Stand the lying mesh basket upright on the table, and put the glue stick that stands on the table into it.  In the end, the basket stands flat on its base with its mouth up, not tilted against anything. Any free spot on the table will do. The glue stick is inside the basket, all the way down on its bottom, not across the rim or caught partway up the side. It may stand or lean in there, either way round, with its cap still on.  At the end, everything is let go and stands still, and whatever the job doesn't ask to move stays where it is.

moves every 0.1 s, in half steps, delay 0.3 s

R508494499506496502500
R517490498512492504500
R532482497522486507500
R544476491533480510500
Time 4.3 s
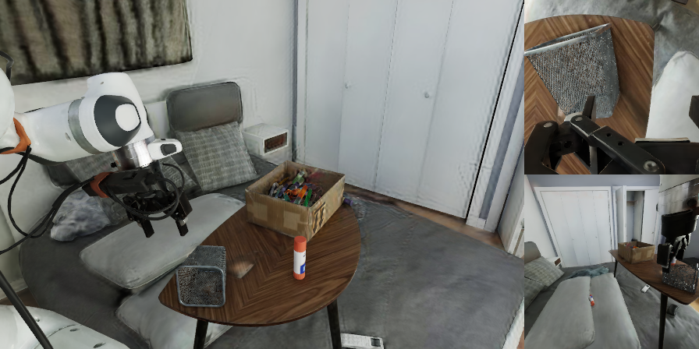C527 R447612400522597487408525530089e417519292

R551474486539476512500
R549474482543474512500
R547478480543474512500
R543484482542476511500
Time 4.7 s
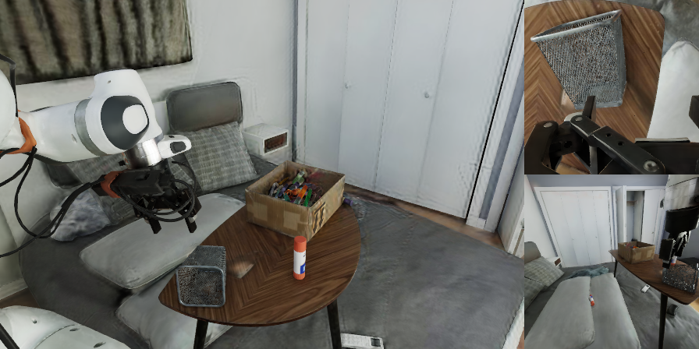C527 R452610401519598496406519527089e417520288

R529490484533480510500
R521498488528482509500
R516502495525484506500
R516504499524484508500
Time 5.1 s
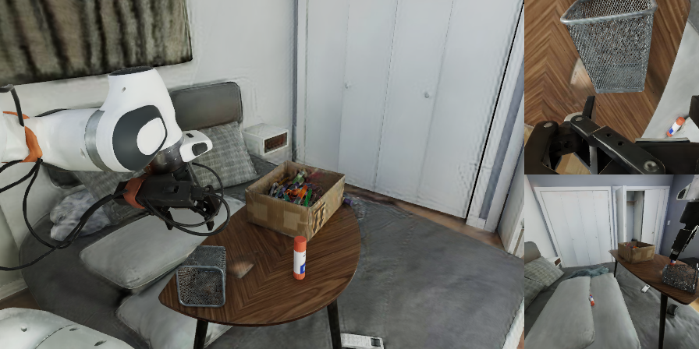C527 R461607399513598516402510519089e418525275

R513504500522486507500
R507502500518488506500
R502504504516490505500
R498508506516490505500
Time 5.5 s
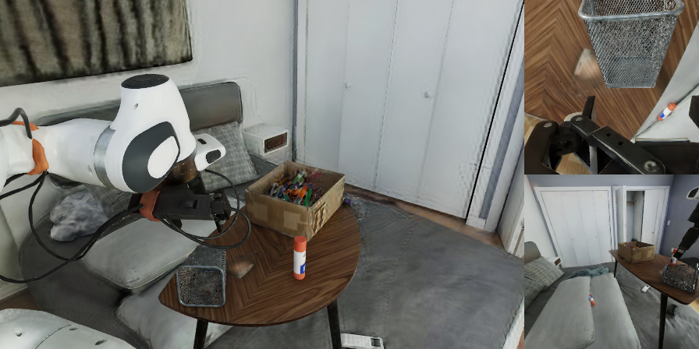C527 R466607399508596527401505513089e419529269

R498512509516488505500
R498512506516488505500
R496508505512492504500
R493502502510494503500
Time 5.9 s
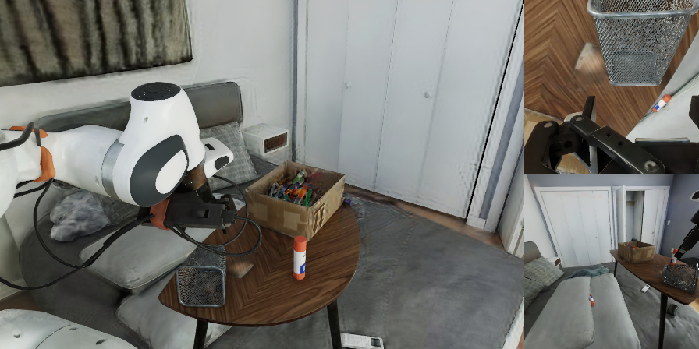C527 R468608399506594533401502510089e420530267

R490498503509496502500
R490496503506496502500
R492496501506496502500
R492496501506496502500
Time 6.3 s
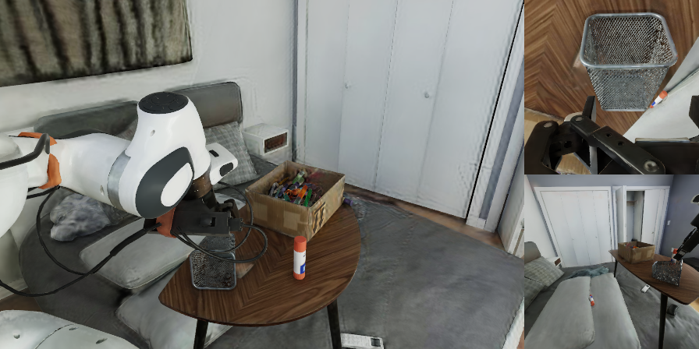C527 R469610399504593537400501508089e422530266

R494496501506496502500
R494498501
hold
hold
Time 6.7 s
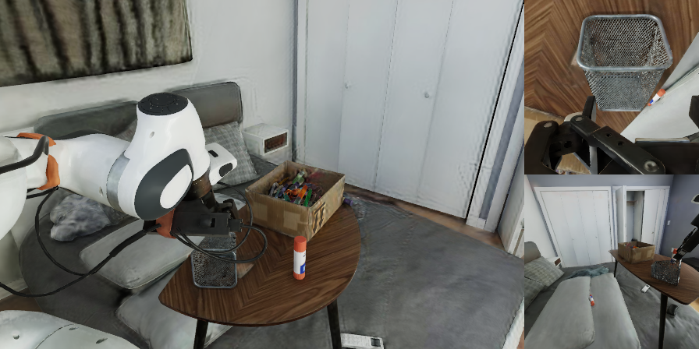C527 R468609400503592538400500507089e422531265

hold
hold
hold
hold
